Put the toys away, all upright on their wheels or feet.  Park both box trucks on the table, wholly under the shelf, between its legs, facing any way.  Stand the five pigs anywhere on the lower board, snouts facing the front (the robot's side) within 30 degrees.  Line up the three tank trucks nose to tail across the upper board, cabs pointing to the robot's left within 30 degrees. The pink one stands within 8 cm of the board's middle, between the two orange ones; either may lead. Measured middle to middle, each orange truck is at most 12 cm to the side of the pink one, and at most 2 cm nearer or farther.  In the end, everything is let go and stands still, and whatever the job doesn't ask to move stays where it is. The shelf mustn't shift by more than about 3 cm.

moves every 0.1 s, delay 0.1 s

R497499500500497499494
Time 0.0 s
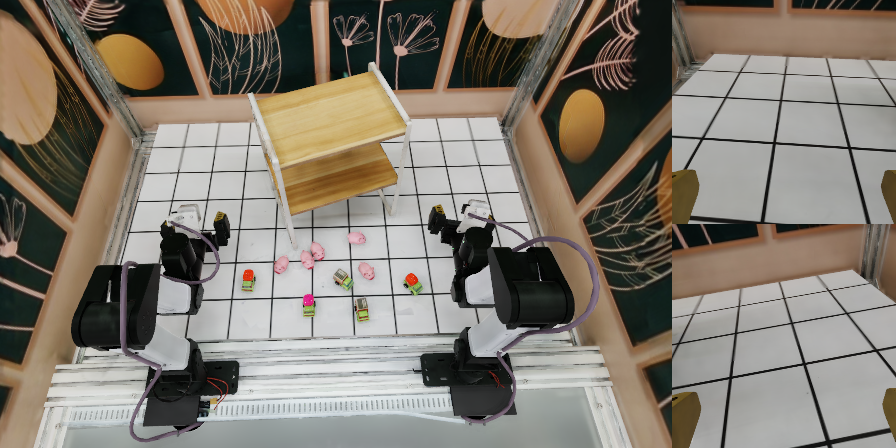C559 R577714386511521597599510487093 L416714386494523597600497507093

R494499499499495498494
R489497498499490496488
R483494497499485495488
R478490496500480495488
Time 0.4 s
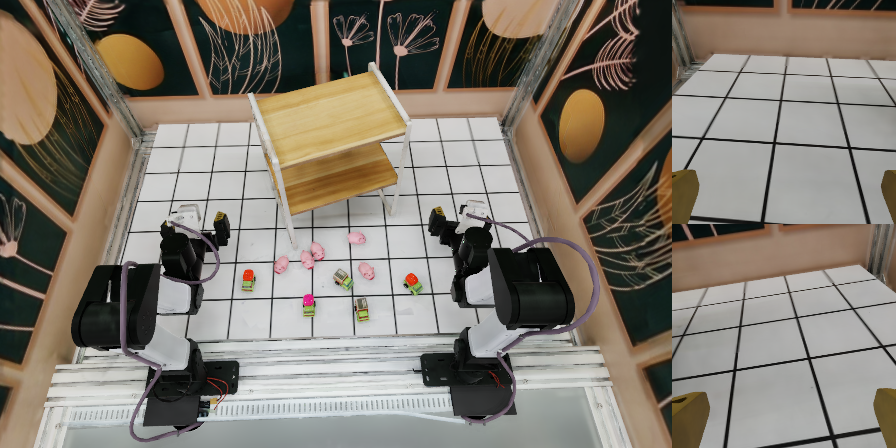C559 R575715386507523597599509491081 L416714386494523597600497507093

R475489495499477494488
R470492494498474494488
R466494495497471494488
R463495496497470494488
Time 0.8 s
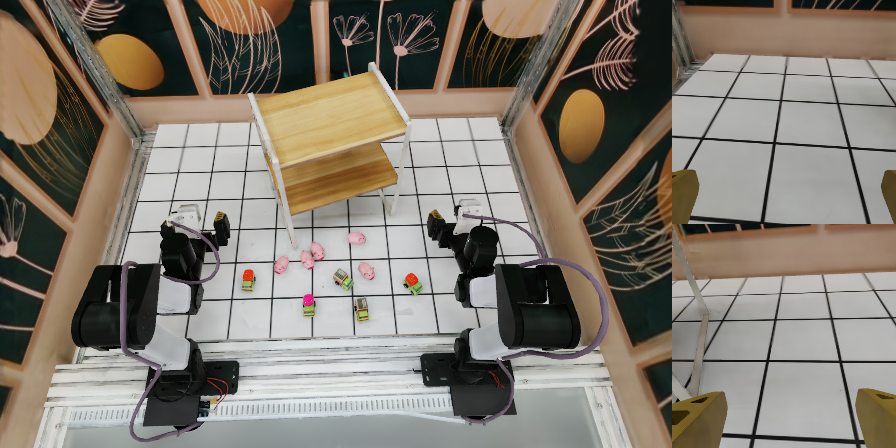C559 R570713384491524597600505508065 L416714386494523597600497507093

R462493497498470493488
R460491497499470494489
R459491496500470495493
R456494495500470496500
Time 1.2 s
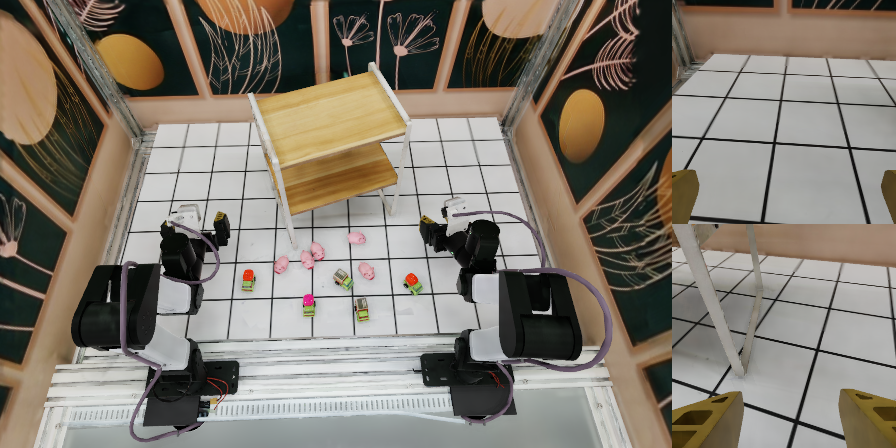C559 R561714382468530590594502533048 L416714386494523597600497507093

R453496494500469497500
R449500493499469497500
R449504493498469497500
R449507492498470497500
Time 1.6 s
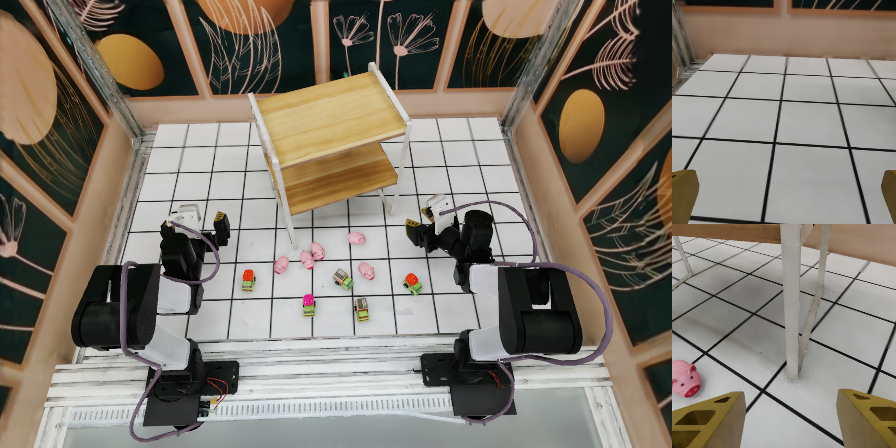C559 R547714381444534575580500560046 L416714386494523597600497507093

R449508492499470497500
R462504493500478498500
R463505493500478498500
R463505494500479498500
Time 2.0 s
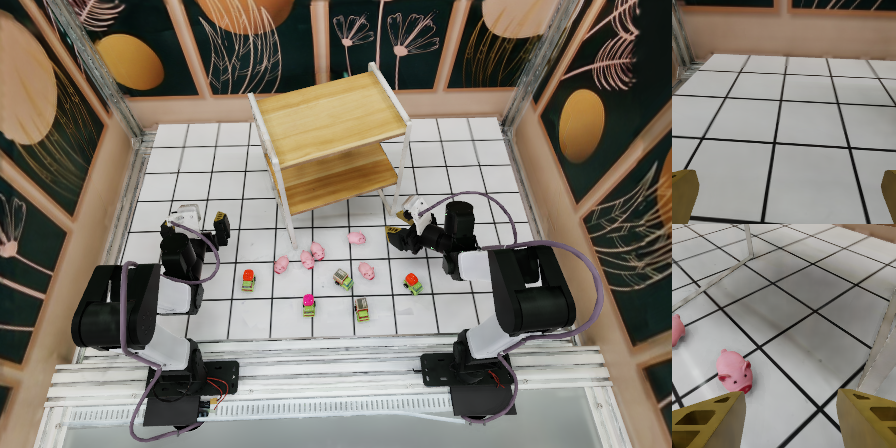C559 R534718379428538559563500577046 L416714386494523597600497507093

R466505496500480498500
R469506494500481499500
R473505494500482499500
R474506495500483499500
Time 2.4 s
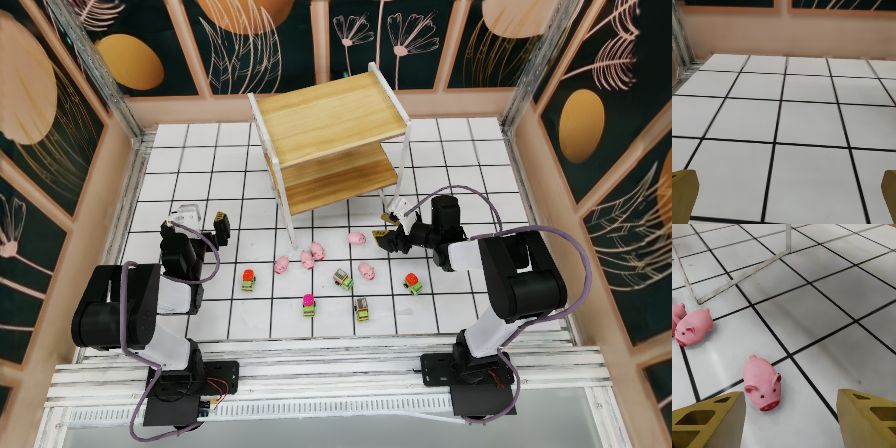C559 R526720379421540547551499586046 L416714386494523597600497507093

R477504495500485499500
R482504495500486500500
R485505495500487500500
R487506496499487500500
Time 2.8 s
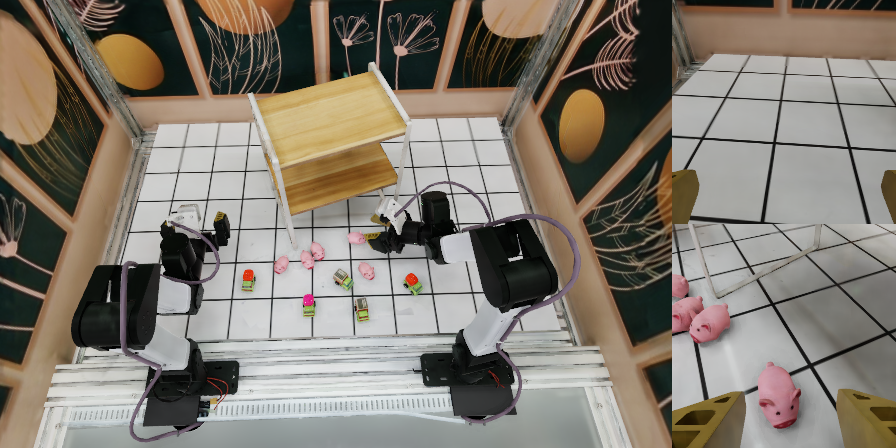C559 R521722378417542537541499591046 L416714386494523597600497507093

R487505496499488500500
R489502496499489501500
R489503495499489501500
R489505494499489501500
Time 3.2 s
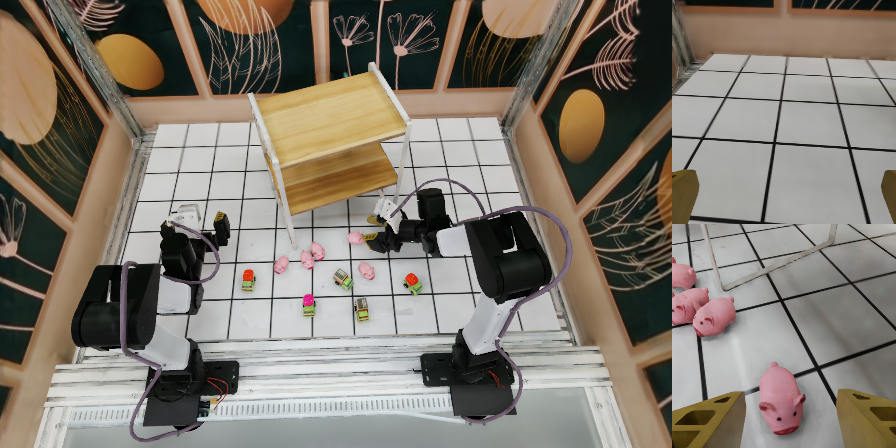C559 R519725379415543531533498594046 L416714386494523597600497507093

R491504495499490501500
R492501494499492501500
R493498495499494502500
R493497496499495502500
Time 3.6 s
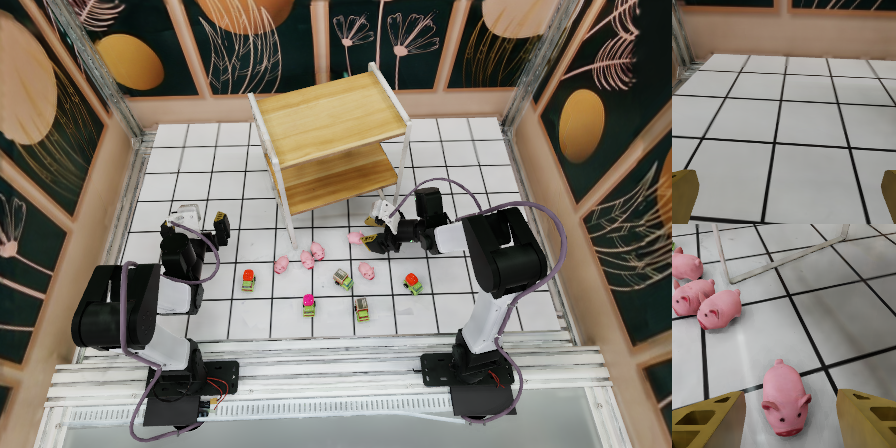C559 R518726378415545527529498596046 L416714386494523597600497507093

R493497496499495503500
R493497496499495502500
R494498497499496502500
R496499498499497501500
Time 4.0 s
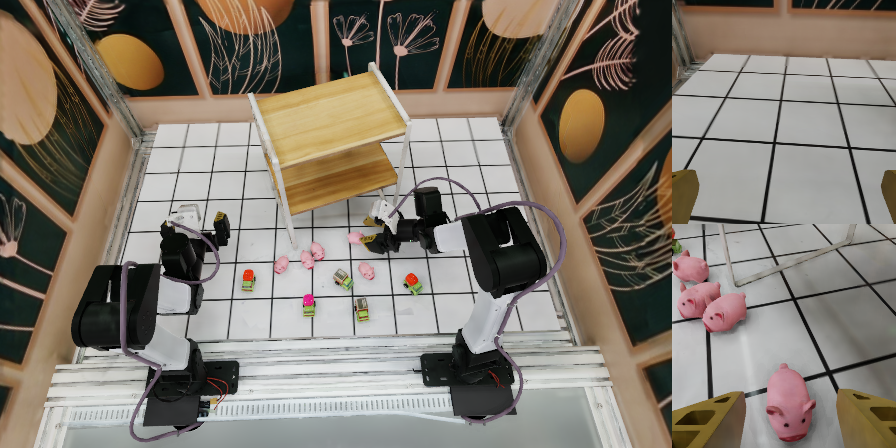C559 R517726378414544525527498596046 L416714386494523597600497507093

R498500498
hold
hold
hold
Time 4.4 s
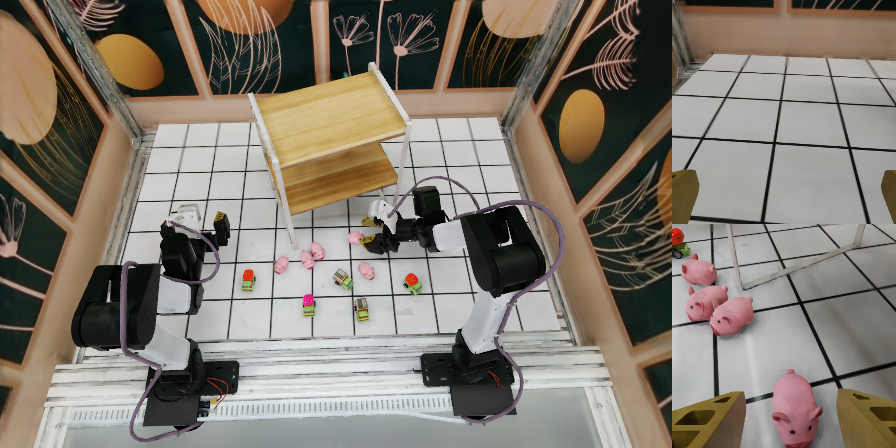C559 R516726377412543522524499597046 L416714386494523597600497507093

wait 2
R494508504500498501500
R488516506500495501500
R486522507501495501500
R487520506503496501500
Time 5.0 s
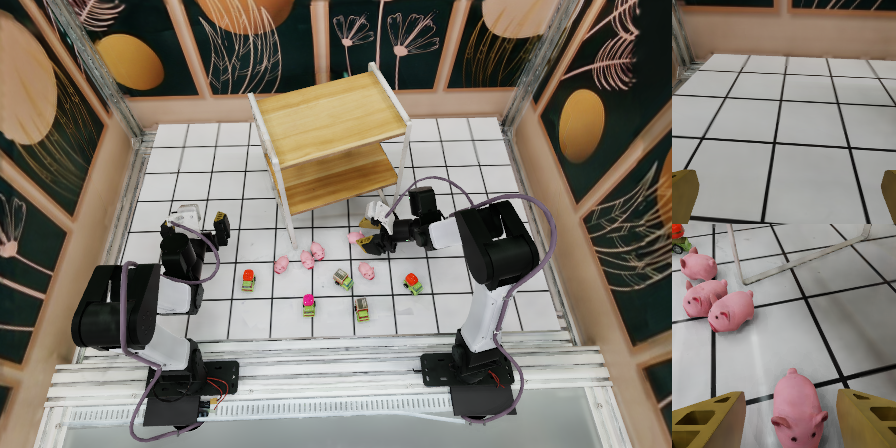C559 R515728378412543519522502597046 L416715386494523597600497507093

R491514506504498502500
R494509507505499502500
R497503507505500502500
R498498506505500502500
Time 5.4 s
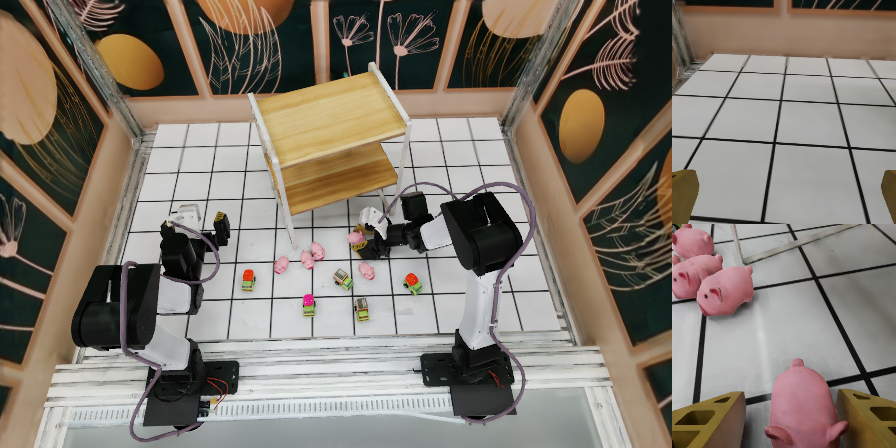C559 R511737378412544515519504598046 L416715386494523597600497507093

R499495505504500502500
R499496504503500502500
R499497504503500501494
R499497504503500501494
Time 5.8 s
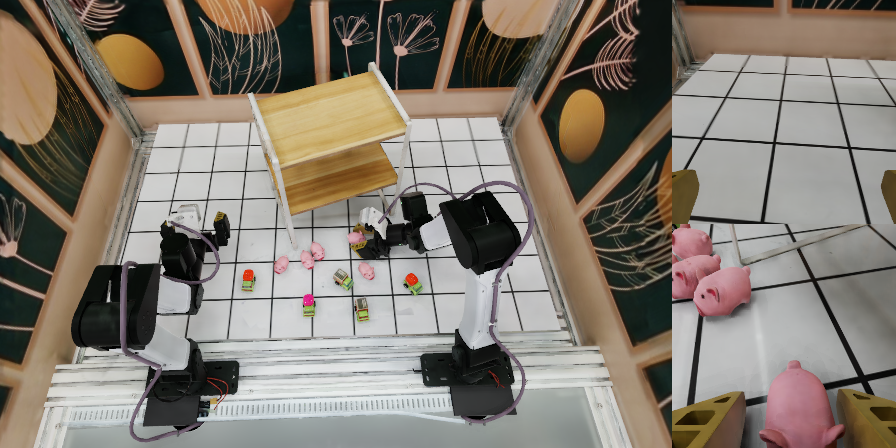C559 R511737378411543516518502598045 L416715386494523597600497507093

R500498503502500501488
R500498502502500501488
R500499501501500500488
R500500501500500500488
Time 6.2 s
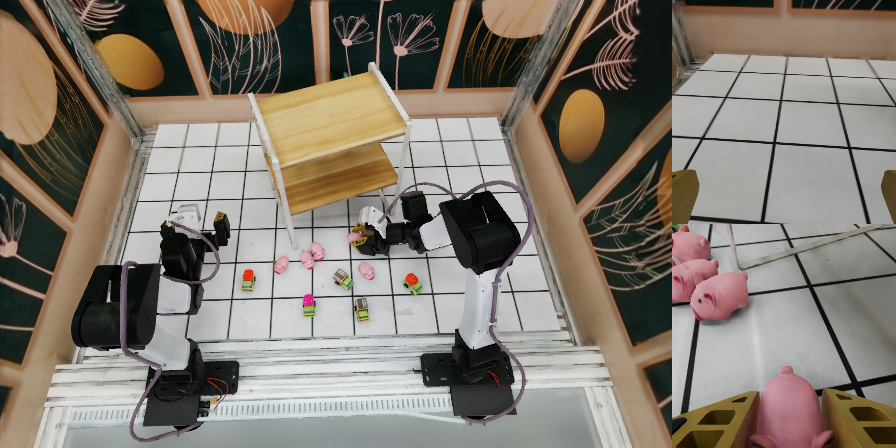C559 R511736379411542517518500598029 L416715386494523597600497507093

R501500500500501500488
R501500500500501500488
R501501500499500500488
R501501499499500500494
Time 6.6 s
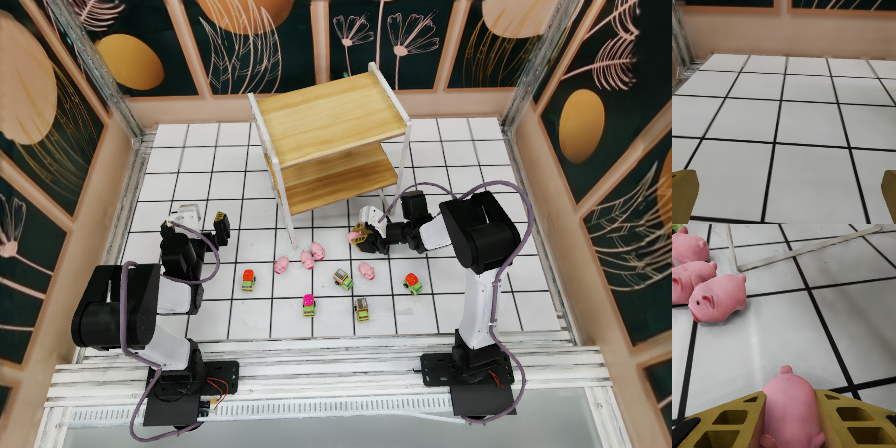C559 R511736379411542517518499598021 L416715386494523597600497507093

R501502499499500500494
R501501499499500500494
R501501499499500500504
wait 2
R501493499
R500485499
R501470499499504500500
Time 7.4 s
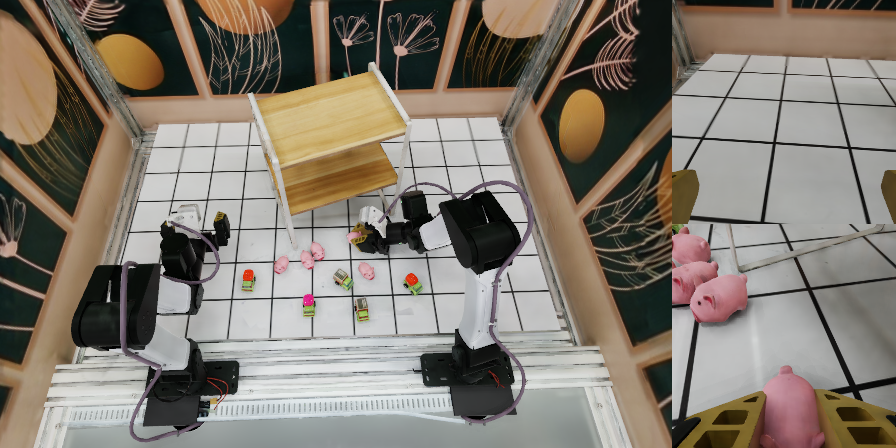C559 R511736379411542516518500598021 L416715386494523597600497507093

R502453501500508501500
R502443501502516501500
R501447498501522501500
R498460494498527501500
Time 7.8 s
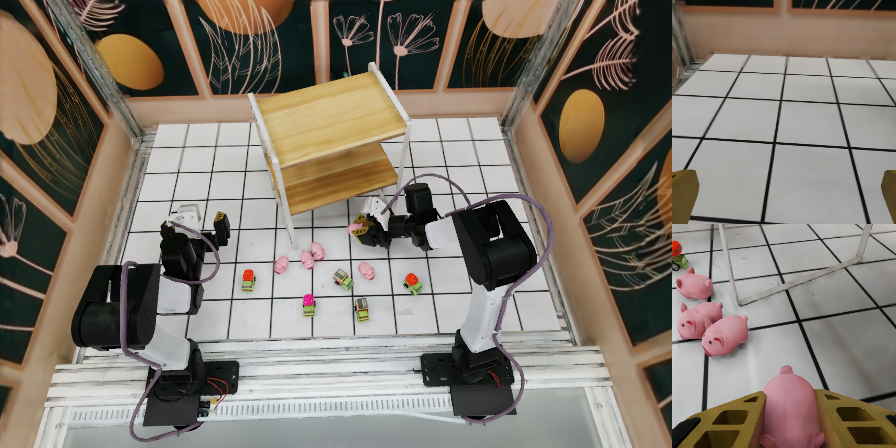C559 R511723379411540523524498597021 L416715386494523597600497507093

R496464497498530501500
R497463502500533502500
R499459506503535503500
R501458508504536503500
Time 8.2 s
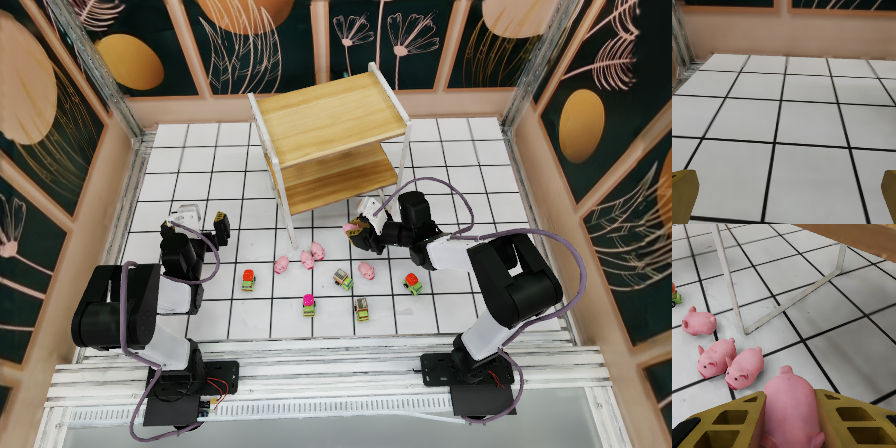C559 R507714374418542539544501590021 L416715386494523597600497507093

R504459508504537503500
R506460507503538504500
R509463505502539503500
R511465507502539503500
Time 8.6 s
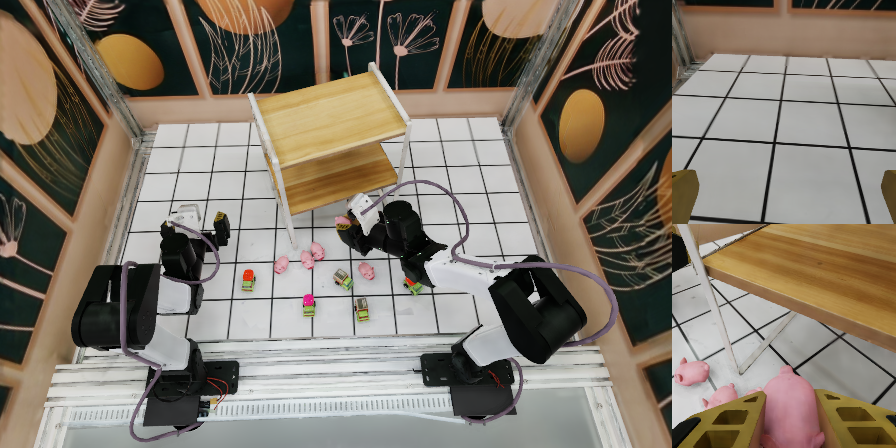C559 R503703372429539559564500577021 L416715386494523597600497507093

R512462510503540503500
R513460519505540504500
R514460523506539505500
R517469525506534505500
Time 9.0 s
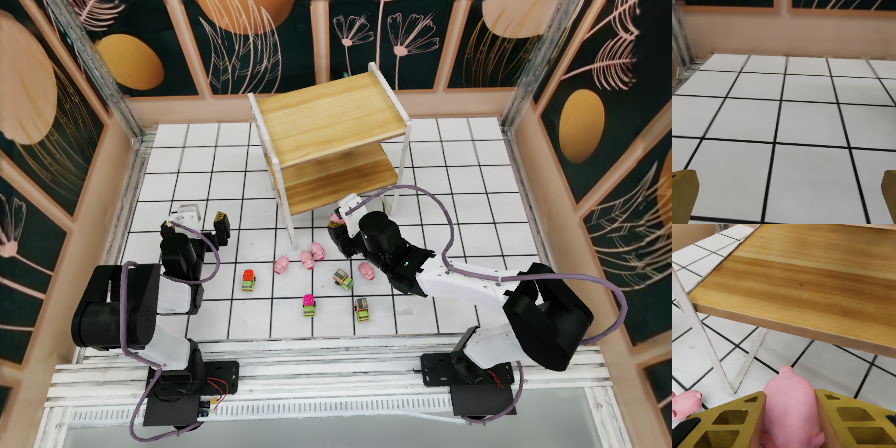C559 R500697371448539576582499557021 L416715386494523597600497507093

R517481523505529503500
R516489518503524502500
R513488515504520502500
R509483514505517503500
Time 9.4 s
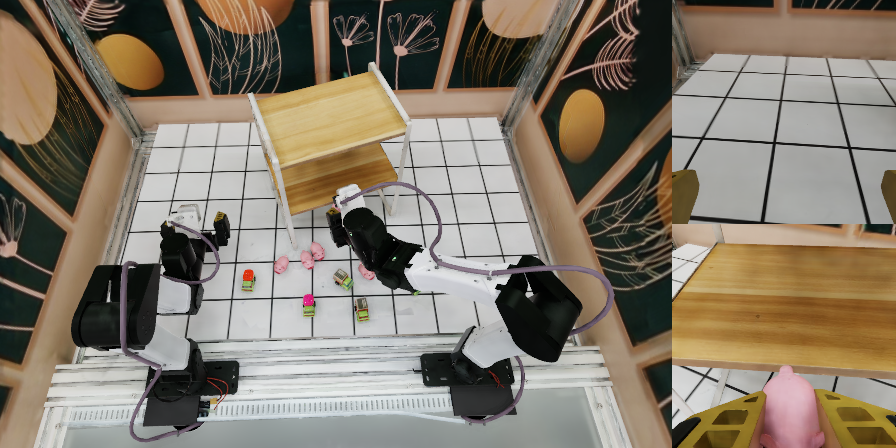C559 R501695377466538586592498538021 L416715386494523597600497507093

R508482513505516503500
R508483510505513503500
R508484507504511503500
R508486504504509503500
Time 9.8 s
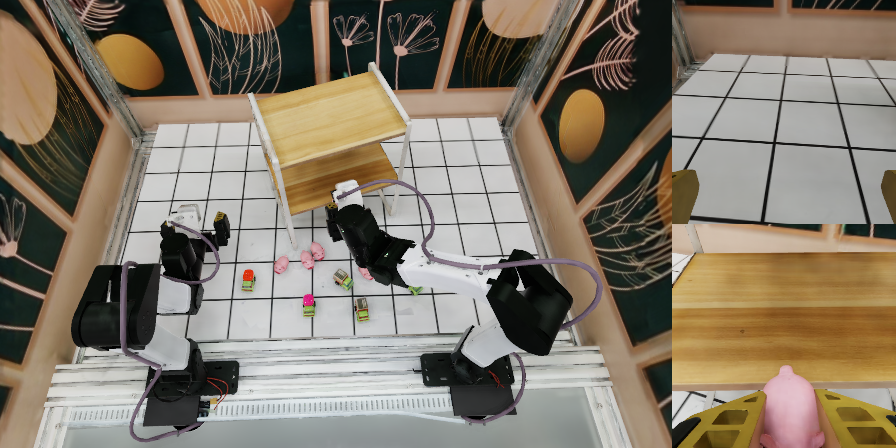C559 R502694379473537589595498530021 L416715386494523597600497507093

R507486504504508503500
R506486504504507503500
R505486503504507503500
R505487503504506502500
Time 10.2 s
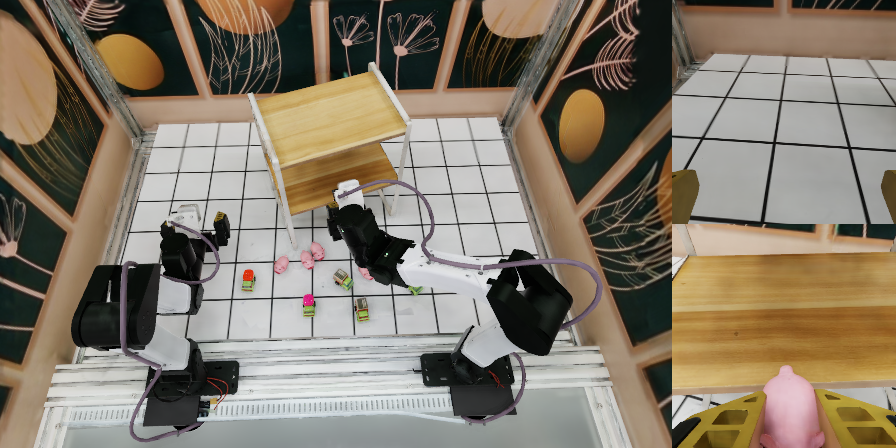C559 R502693380475537590596498528021 L416715386494523597600497507093

R504490502503505502500
R504493502502503501500
R502495501
R500496500
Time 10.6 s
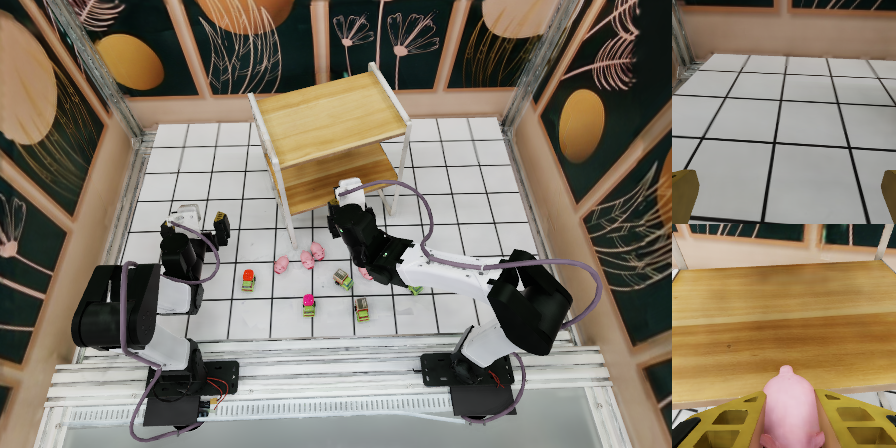C559 R503691380479534591597499523021 L416715386494523597600497507093

R500496500
R499497500
R499497500
R499497500
R499497500
R499497500
R500498500
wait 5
R498502511500498501500
R496505523500497500500
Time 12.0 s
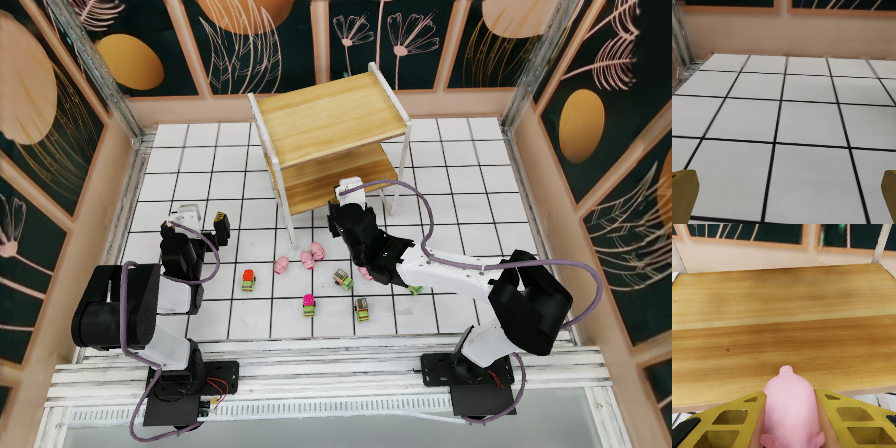C559 R503690380479534592597499523021 L416715386494523597600497507093

R492508535500496500500
R490514543500496499500
R487519541499496497500
R486518537499496497500
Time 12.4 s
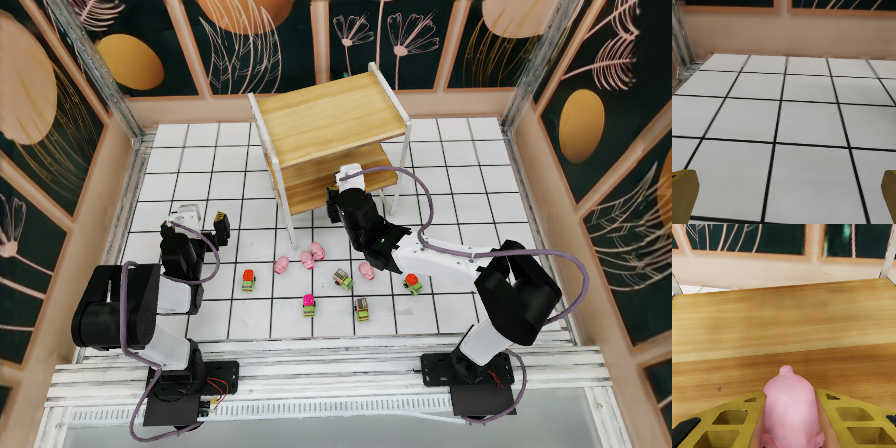C559 R502690390476532592597502524021 L416715386494523597600497507093

R486515534499496498500
R487513532500497498500
R490516528499498498500
R492519523499498497500
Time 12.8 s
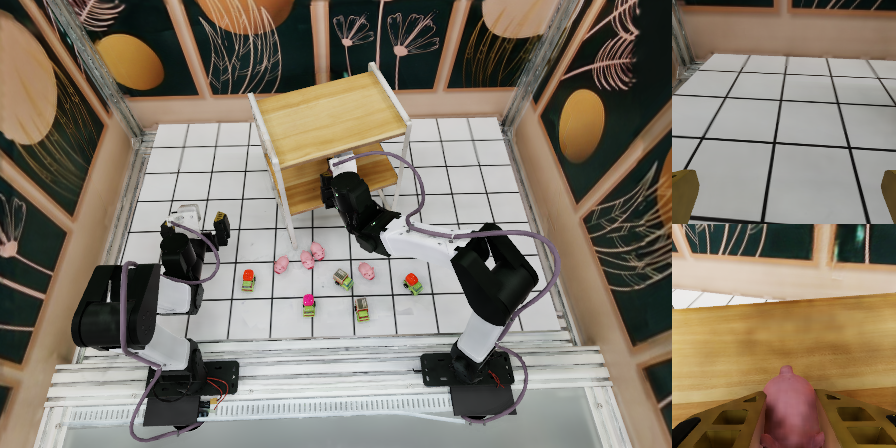C559 R499691399474532591596503526021 L416715386494523597600497507093

R496519516498499497500
R498516511498499497500
R499514507499499497500
R500515506499500497500
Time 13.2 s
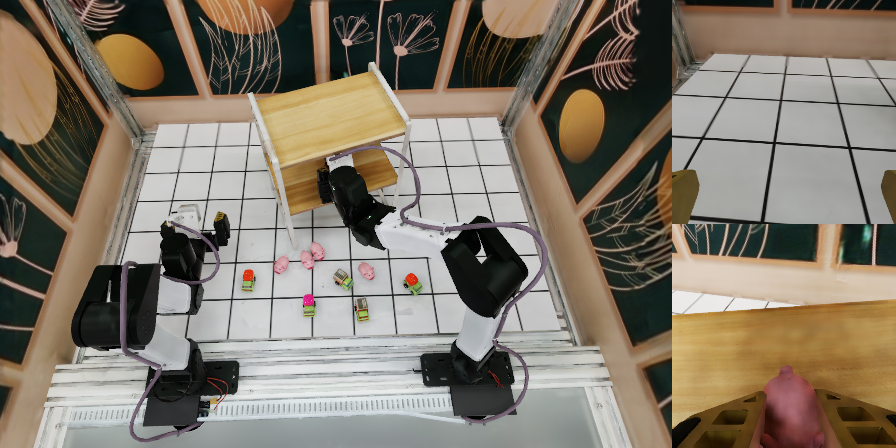C559 R497692403473531591596503527021 L416715386494523597600497507093

R501516506498500497500
R501517506498500496500
R501516505498500497530
R500510503499500498530
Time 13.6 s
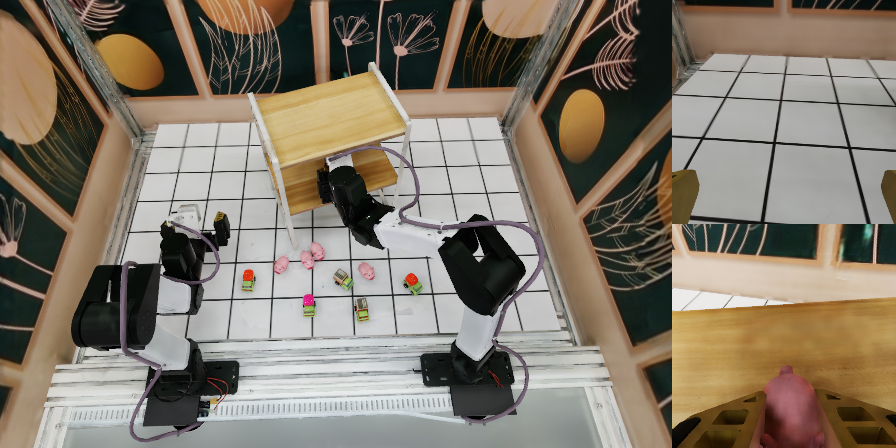C559 R497693404474532591596502527021 L416715386494523597600497507093

R500503501500500499518
hold
hold
hold
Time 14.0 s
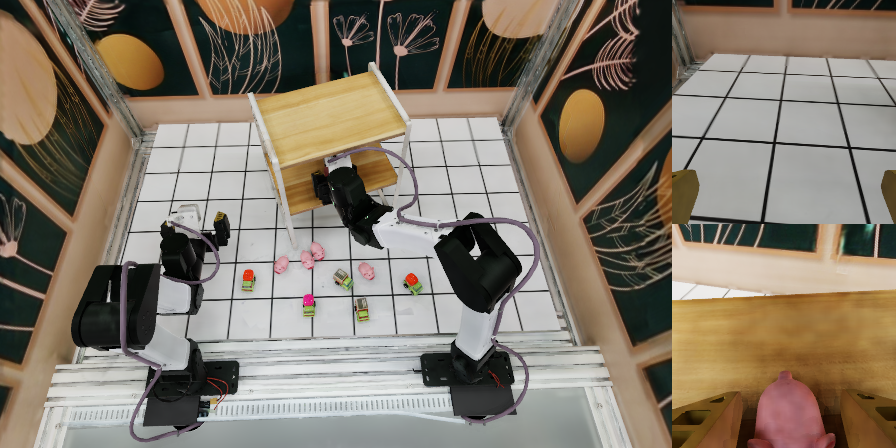C559 R497696405474533591596500527050 L416715386494523597600497507093

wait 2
R503499492
R505498484
R509496472
R514494460
R515489451500497501500
R515486448500495501500
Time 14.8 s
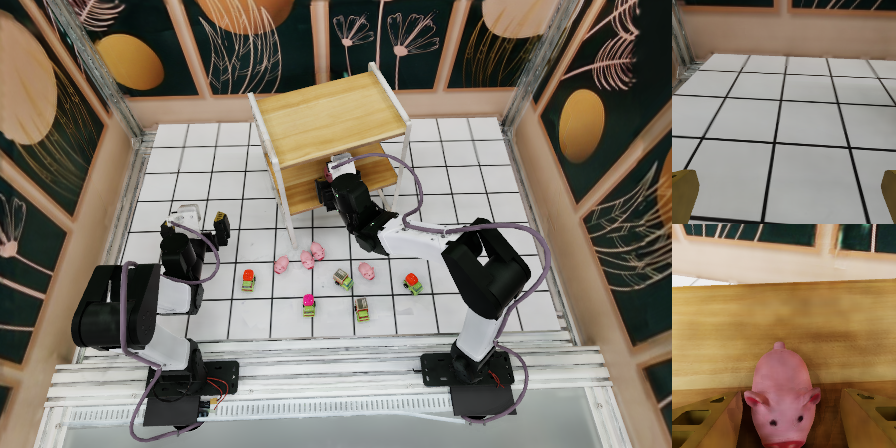C559 R499696399473534590596500529050 L416715386494523597600497507093

R513490463500497501500
R510494470499492499500
R507501472497486498500
R507504470496480496500
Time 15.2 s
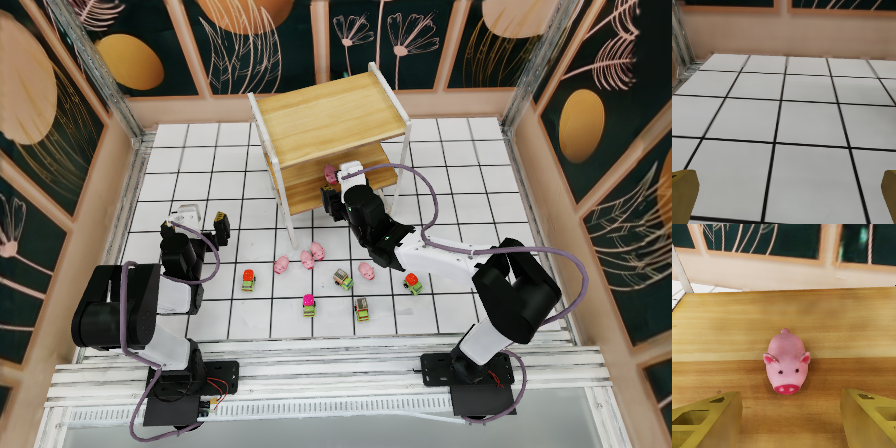C559 R502690390467530590594502534050 L416715386494523597600497507093

R506501471496477496500
R507503471497475496512
R506510467496472495512
R506521458495470494506
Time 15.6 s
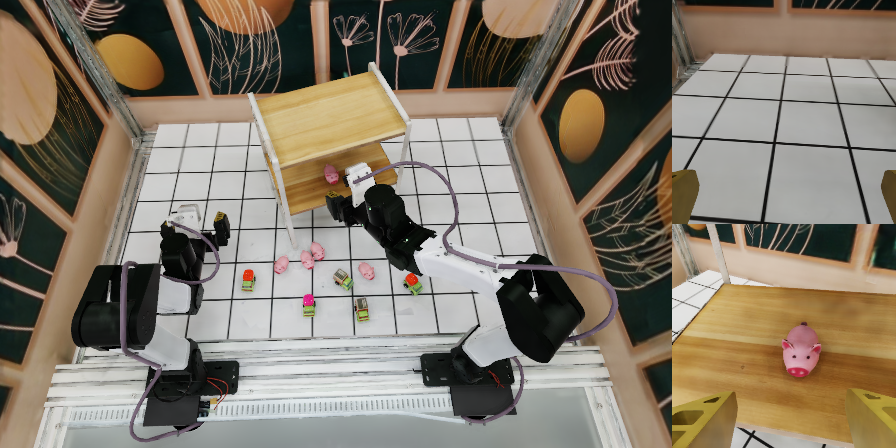C559 R504687384451530582586501551058 L416715386494523597600497507093

R506527452495469495500
R507532446496469495500
R507533444496470496500
R505529450497475497500
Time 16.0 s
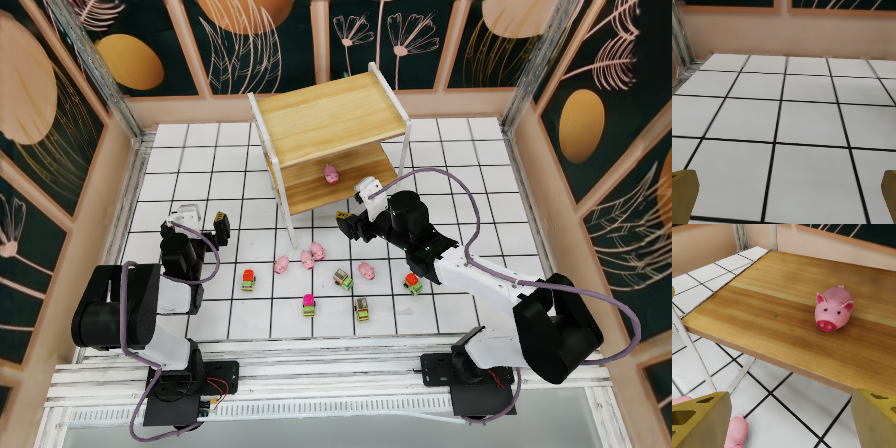C559 R507693374433534566570500571061 L416715386494523597600497507093

R506528451498475497500
R507529450498475497500
R508527454498478498500
R508527451497477498500
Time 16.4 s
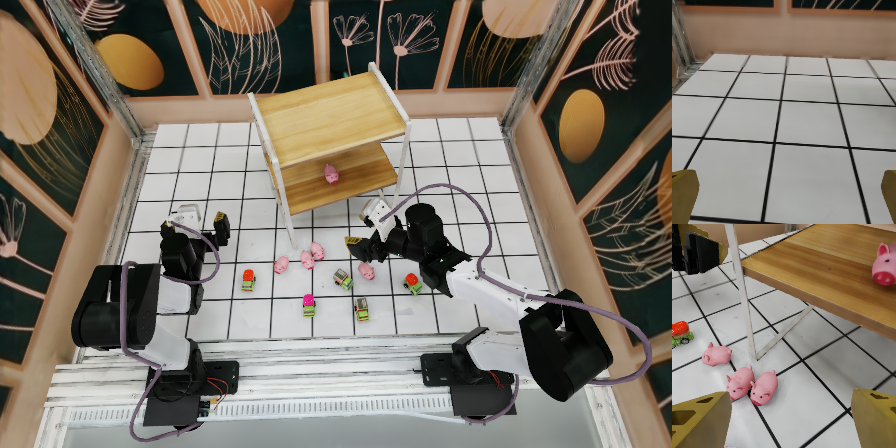C559 R510700364421536550553498585061 L416715386494523597600497507093

R509529449497476497500
R510528451497478497500
R510531449496477497500
R510533446496475497500
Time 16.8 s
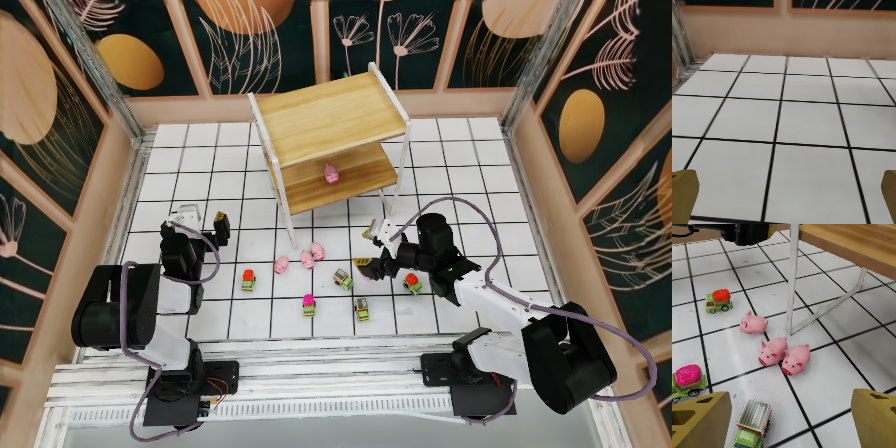C559 R513705354414537535537496593061 L416715386494523597600497507093

R510532449495477498500
R511532446495477498500
R511531447495477498500
R510530448494479498500
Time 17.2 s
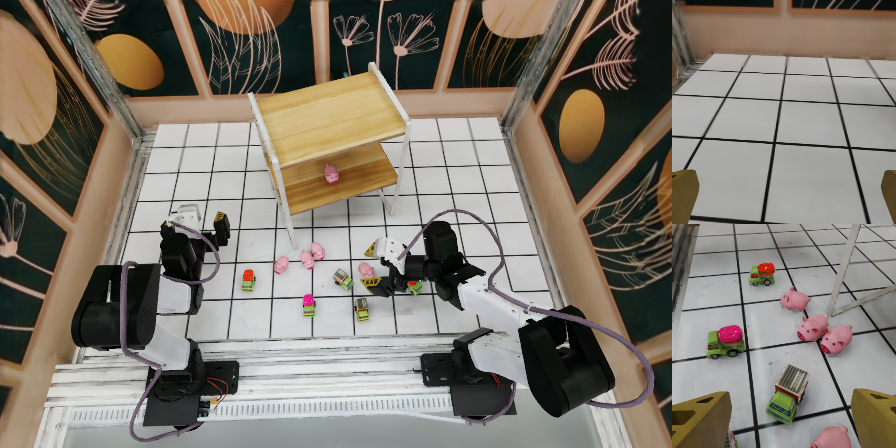C559 R515712344410539519518494598061 L416715386494523597600497507093

R508524458494484499500
R506525460492485499500
R506525464491487498500
R505526465491488498500
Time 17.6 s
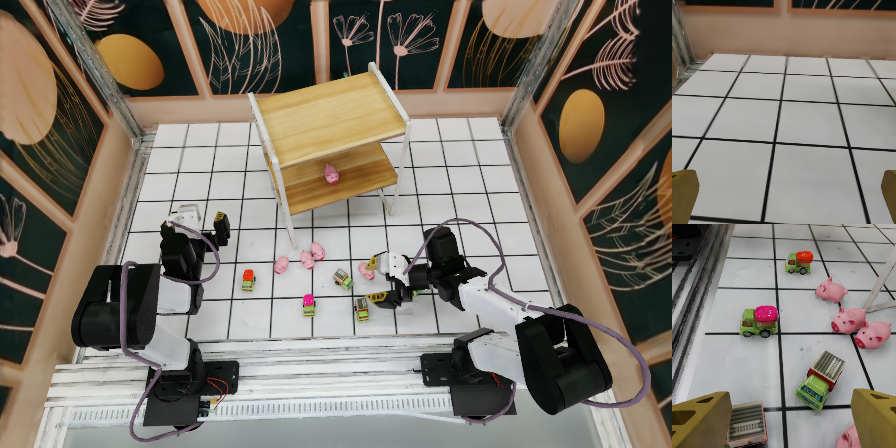C559 R517715338409540509505491599061 L416715386494523597600497507093

R505522467491489499500
R505518470491491500500
R503517472490492500500
R502516475490493500500
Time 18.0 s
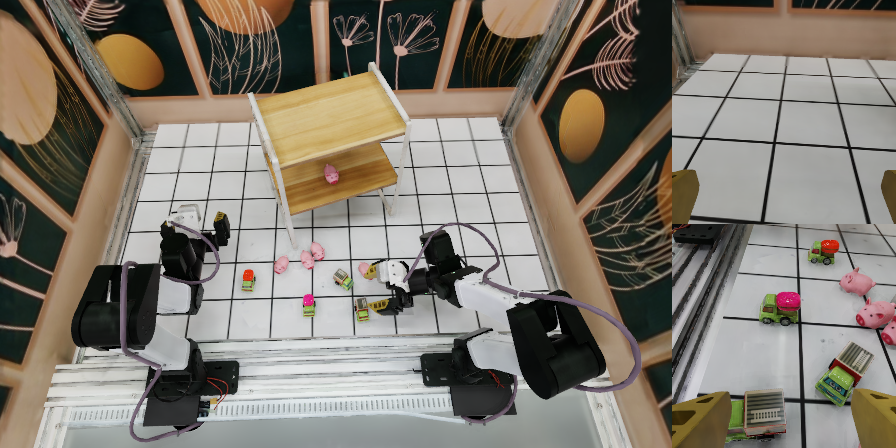C559 R517720335409542500496491599061 L416715386494523597600497507093

R501517476490494499500
R500515477491494500500
R499512479492494500500
R499510479493494501500
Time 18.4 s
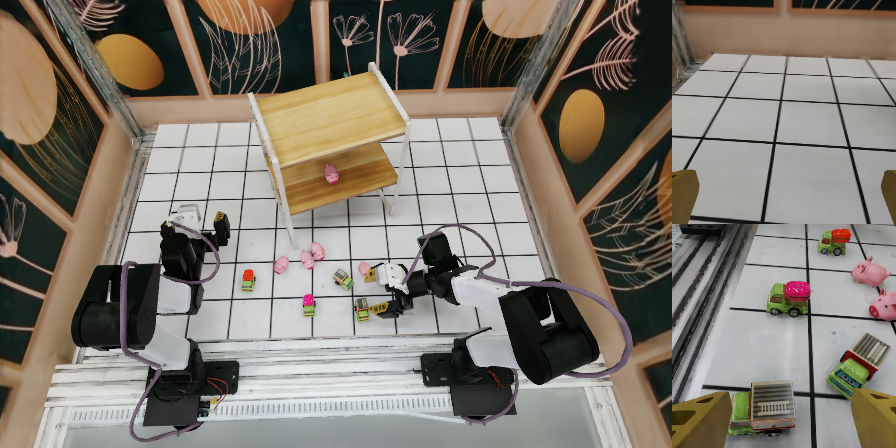C559 R517723334410543497493493600061 L416715386494523597600497507093

R500507479493495501500
R500504480493495501500
R500504479493496501500
R500504479492496501500
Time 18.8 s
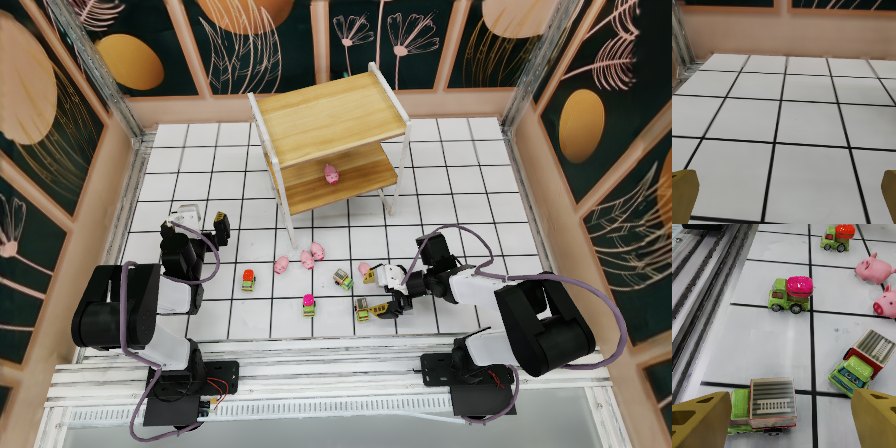C559 R517725334410544496492493599061 L416715386494523597600497507093

R500504479492496501500
R501504481492497501500
R502503486493498500500
R502502490495499500500
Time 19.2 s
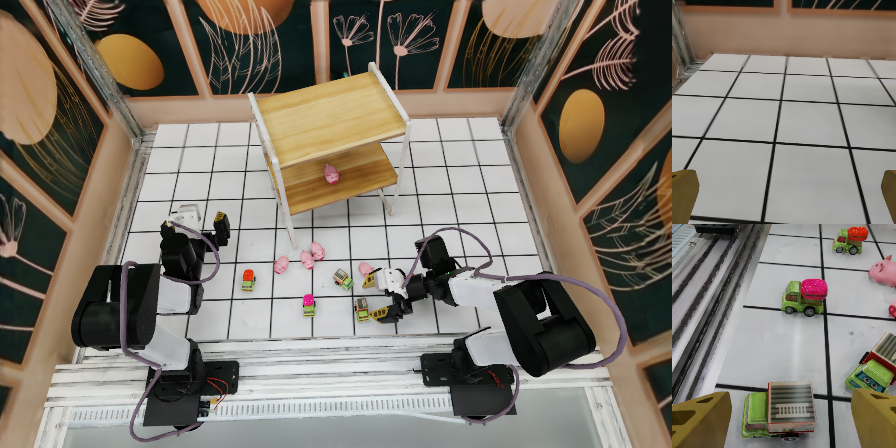C559 R516725330410542492489496599061 L416715386494523597600497507093

R501501495
R501501497
hold
hold
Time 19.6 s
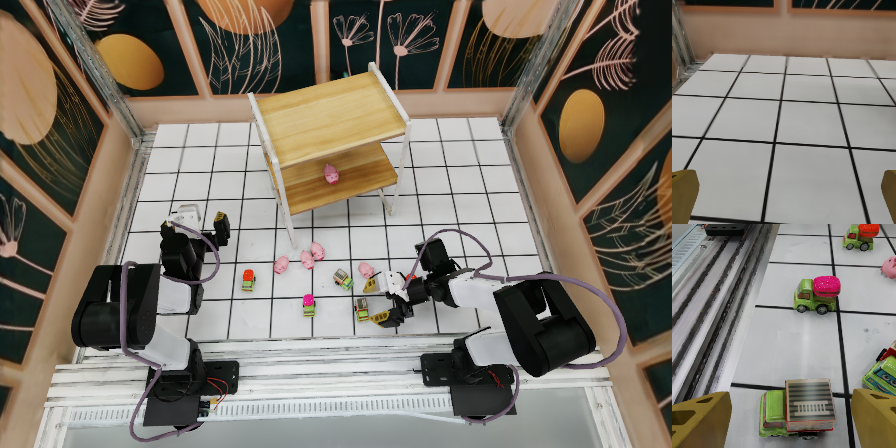C559 R517726328410542490488500599061 L416715386494523597600497507093

hold
hold
R494508501
R488517501500502500500
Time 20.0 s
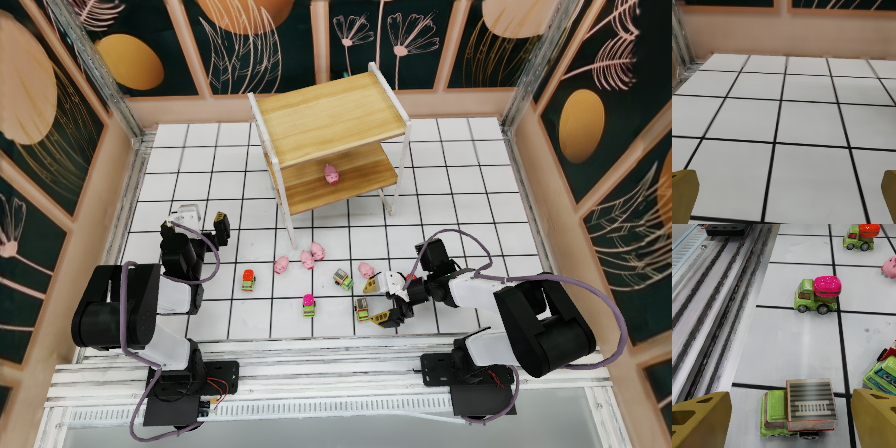C559 R517726328410542489488500599061 L416715386494523597600497507093

R485524502
R485525509502505499500
R491524514502507497500
R497528511499508495500
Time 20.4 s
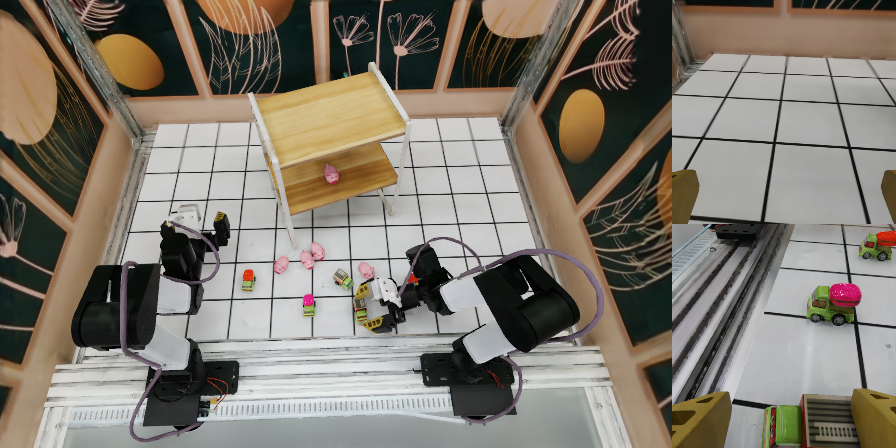C559 R512729326408537485483497599061 L416715386494523597600497507093

R503526507496508492500
R505524503494508491500
R505517502495506492500
R502510506498505495500
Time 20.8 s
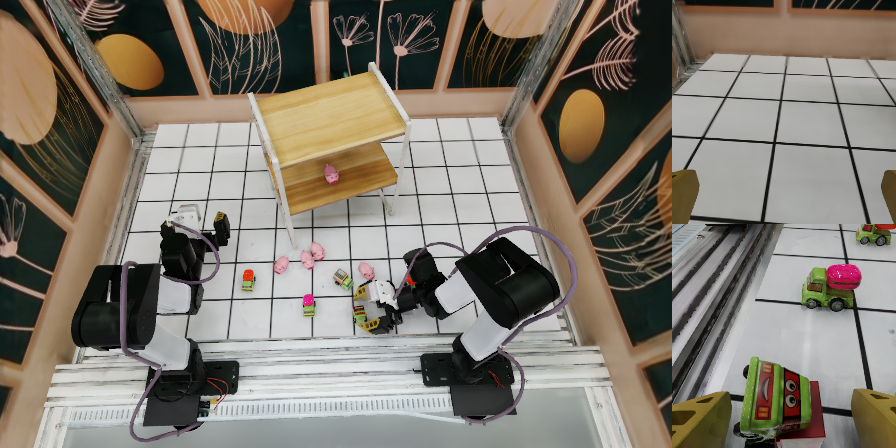C559 R511734327409539488486498599061 L416715386494523597600497507093

R501508507499504496494
R501508506499504496494
R500506506500503497488
R500503505501502499488
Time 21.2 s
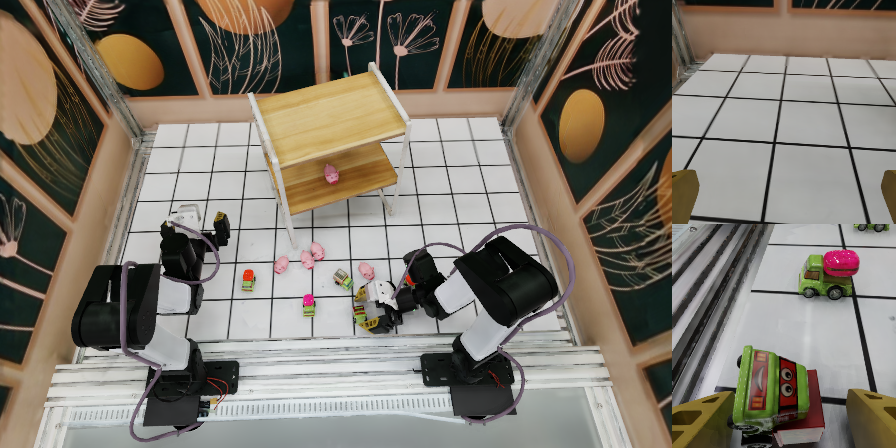C559 R512735327409541489488500599056 L416715386494523597600497507093

R499500504501501500488
R498498503502501501488
R498497503502500501488
R499497502502500501488
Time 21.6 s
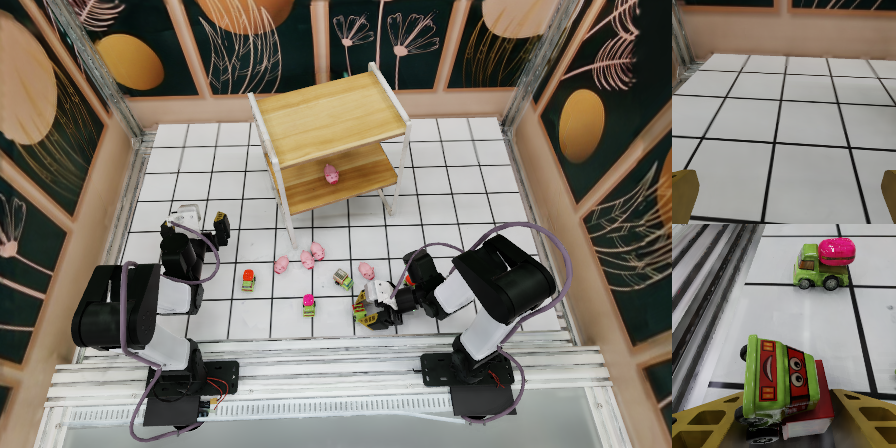C559 R512737328410543491491501600037 L416715386494523597600497507093

R499498501501500501488
R499498501501499501494
R500498501501499501494
R500499500500499501494
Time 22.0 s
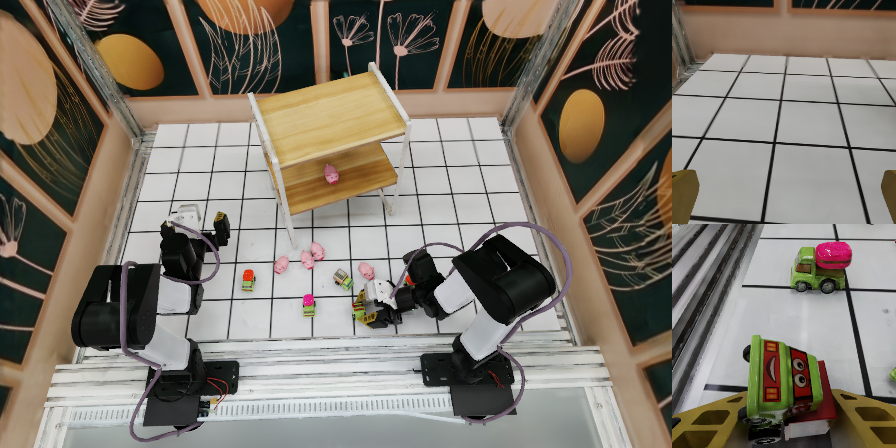C559 R512736328410542491491500600035 L416715386494523597600497507093

R500499500500499501504
R500491500
R500483500
R501468500500503501500
R502458501500506501500
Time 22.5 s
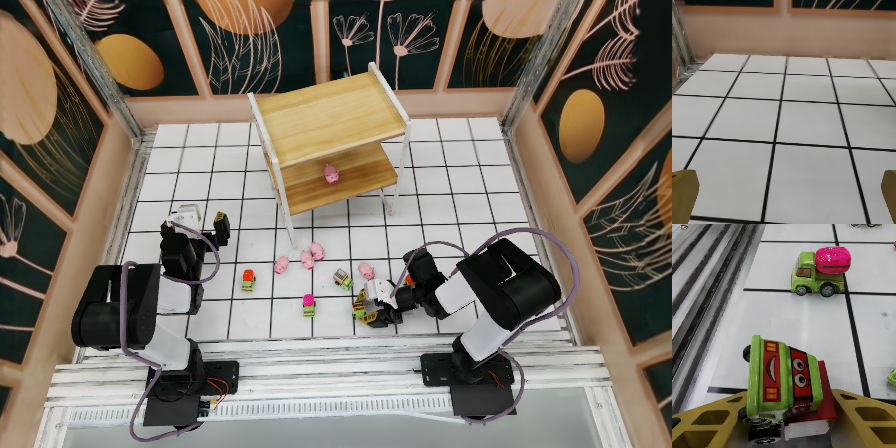C559 R512735328410543491491500600035 L416715386494523597600497507093

R503470499497506500500
R507479508493511498500 L506501497498500500494
R510485518490517497500 L512501494495500500494
R509485520493516498500 L511501494495500500488
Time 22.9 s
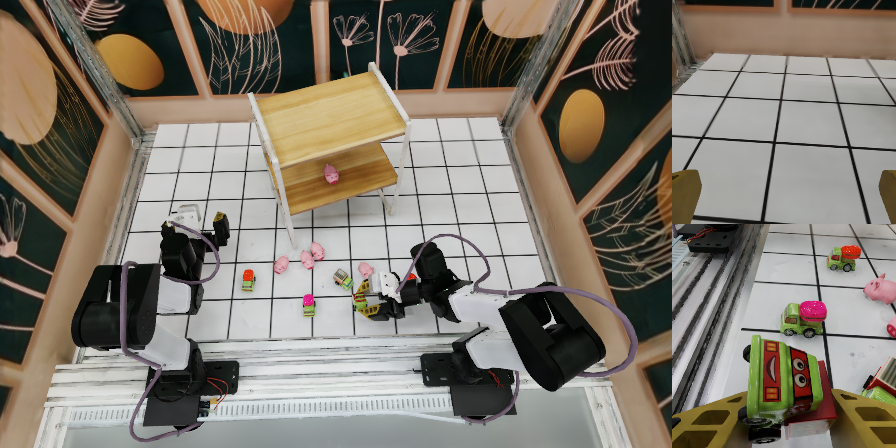C559 R512722329408539498496495600035 L417715386494524597600498506089

R510483532496519499500 L515501491493499500488
R511487540496520499500 L518506488489498500488
R511488541497520500500 L520507487488498500488
R511489543498520501500 L523506485486497500488
